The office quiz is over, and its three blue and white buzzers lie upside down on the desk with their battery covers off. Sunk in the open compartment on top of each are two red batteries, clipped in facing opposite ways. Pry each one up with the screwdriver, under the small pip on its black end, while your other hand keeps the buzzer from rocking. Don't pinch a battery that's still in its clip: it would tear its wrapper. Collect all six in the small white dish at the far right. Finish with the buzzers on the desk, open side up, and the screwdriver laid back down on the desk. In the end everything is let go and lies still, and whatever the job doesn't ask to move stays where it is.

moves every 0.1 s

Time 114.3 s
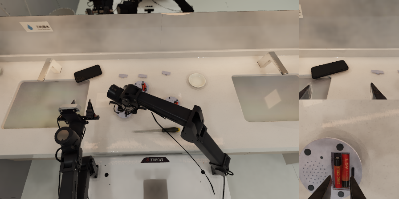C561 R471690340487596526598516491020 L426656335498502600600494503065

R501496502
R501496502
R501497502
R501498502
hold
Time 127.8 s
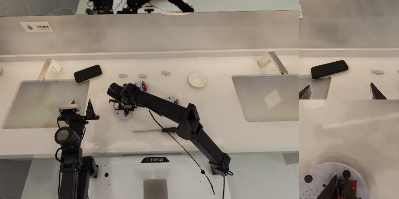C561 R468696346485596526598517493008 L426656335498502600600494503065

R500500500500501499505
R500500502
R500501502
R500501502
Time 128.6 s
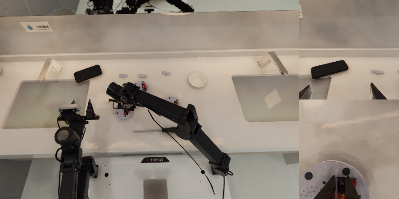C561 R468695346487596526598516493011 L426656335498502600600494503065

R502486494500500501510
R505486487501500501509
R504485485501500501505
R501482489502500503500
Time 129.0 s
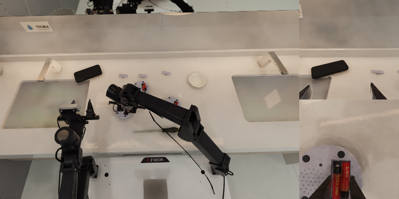C561 R470692340487596524599515494019 L426656335498502600600494503065

R502487496
R501491501
R499492503
R499493503
R500493503
R499493503
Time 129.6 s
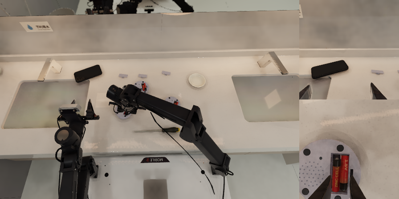C561 R470691340487596525599515493020 L426656335498502600600494503065

R500493503
R500496502
R500497501
hold
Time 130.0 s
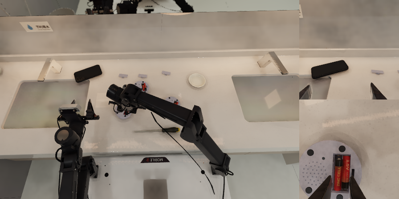C561 R470689340486596526598516493020 L426656335498502600600494503065

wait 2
R499504508
R497509515500501500500
R496515515
R497520512
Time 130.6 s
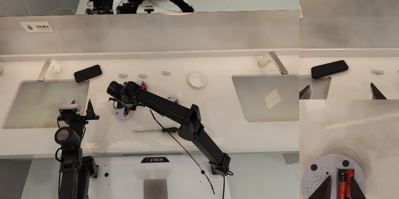C561 R469691345486595527598517491020 L426656335498502600600494503065

R496517505
R496514501
R497512498
R498511497
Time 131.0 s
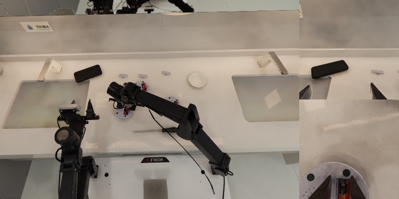C561 R468695346486595527598517491020 L426656335498502600600494503065

R498508497
R498506498
R498506497499500499487
R498506497499500499487
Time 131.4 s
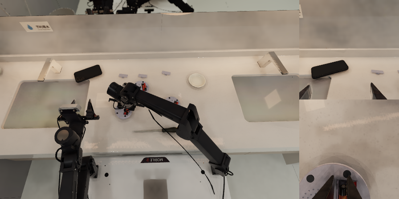C561 R468695346485595527598518491010 L426656335498502600600494503065

R499506497499499499494
R500504498
R500503498
R500503498
R500503498
R500502498
R500502498
R500502498
R500502499
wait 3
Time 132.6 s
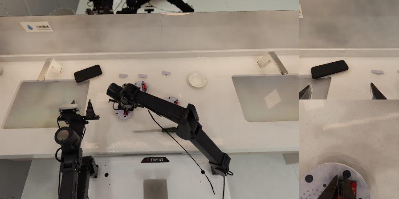C561 R468696346486595527598517492005 L426656335498502600600494503065

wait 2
R500500499500500500507
R500500499500500499507
R500500500
hold
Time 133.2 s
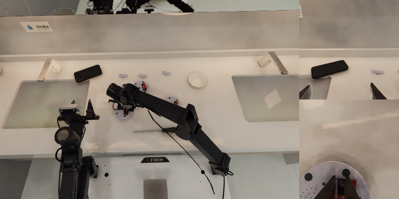C561 R468696346486596526598516492010 L426656335498502600600494503065

hold
hold
R501496501
R501493501
R501489500
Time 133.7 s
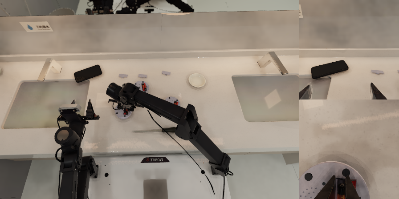C561 R468695345487596526598516492011 L426656335498502600600494503065

R500487500
R501486495500501501510
R504485490501501501509
R504485487501501501505
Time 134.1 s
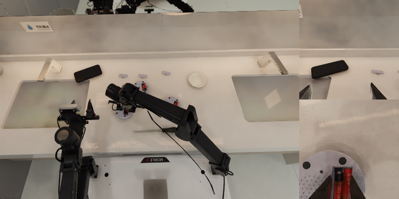C561 R469693342488596524599514492019 L426656335498502600600494503065

R502482490502501502500
R502487497502502502500
R502491502502502502500
R502493505502501502500
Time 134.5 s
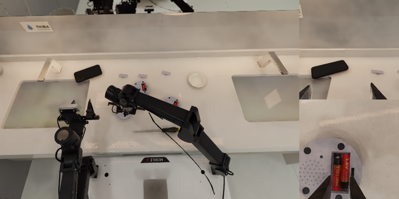C561 R470691339488596524599514492020 L426656335498502600600494503065

R500492505503501502500
R500491505503501502500
R500491505503501502500
R500493505
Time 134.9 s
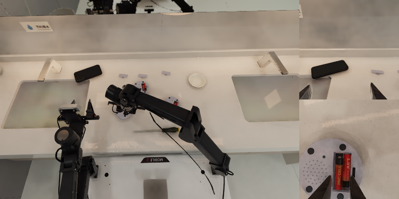C561 R470689339487596525598516492020 L426656335498502600600494503065

R500497504
R501499502
hold
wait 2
R499505507
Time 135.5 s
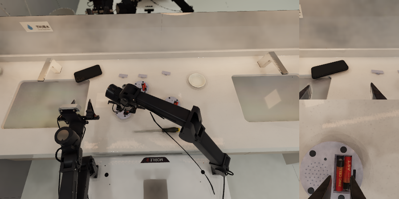C561 R470689340486595526598516492020 L426656335498502600600494503065

R497510514
R495514516499501500500
R496518513
R497516505
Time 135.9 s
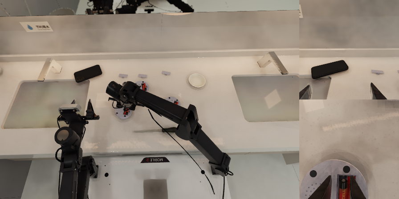C561 R469693346487595527598517490020 L426656335498502600600494503065

R496513499
R496511498
R497510497
R497506497
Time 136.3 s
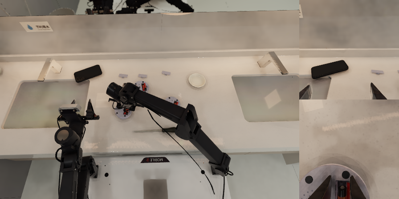C561 R468696347487595527598516490020 L426656335498502600600494503065

R498504497
R498504496499499500487
R498504497499499500487
R499504496498499499494
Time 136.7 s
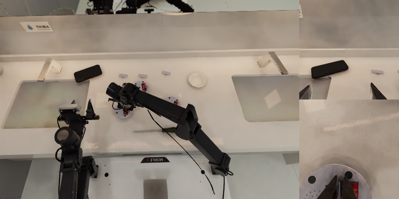C561 R468696347486595528598517490006 L426656335498502600600494503065

R500504495
R500503497
R500503498
R500503498
R500503498
R500502498
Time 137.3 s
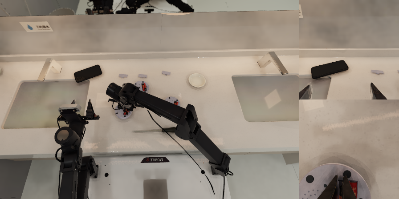C561 R468696346486595527598517490005 L426656335498502600600494503065

R500502499
hold
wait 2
R500500500500500500507
R500500500500500500507
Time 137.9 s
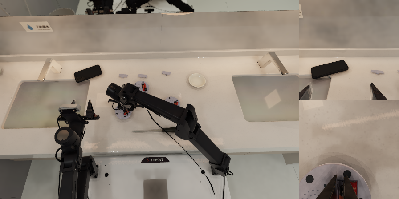C561 R468696346487596526598516490009 L426656335498502600600494503065

hold
hold
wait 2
R500496501
R500493501
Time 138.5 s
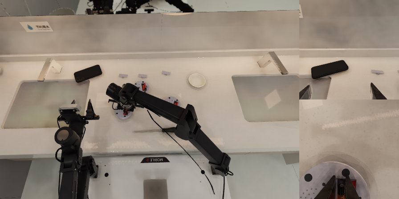C561 R468696346487596526598516490010 L426656335498502600600494503065

R500489501
R499486501
R502485495501500500509
R505485489501500500509
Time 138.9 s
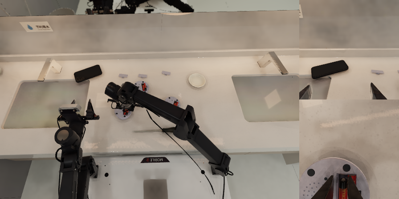C561 R468694344488596524599514491017 L426656335498502600600494503065

R505484487502501501505
R503482490503501502500
R501486498503502503500
R501490503503502502500
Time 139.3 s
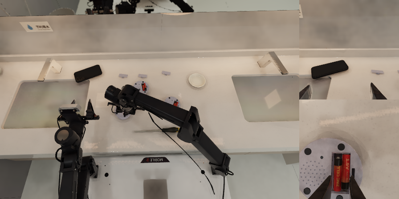C561 R469691339488596524599514492019 L426656335498502600600494503065

R501492506503502502500
R501491506503502502500
R500491506503502502500
R500491506503502502500
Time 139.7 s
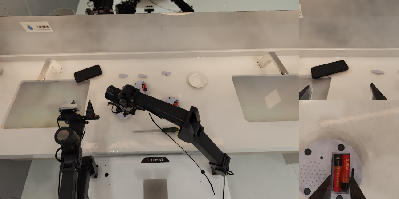C561 R469691339488596525599515492019 L426656335498502600600494503065

R500493505
R500495504
R500497502
hold
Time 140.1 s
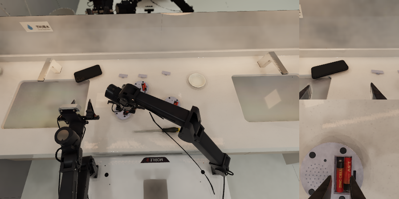C561 R469689340487596526598516491019 L426656335498502600600494503065

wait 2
R499505507500499501500
R497510513500499502500
R496514514500499503500
R496517511
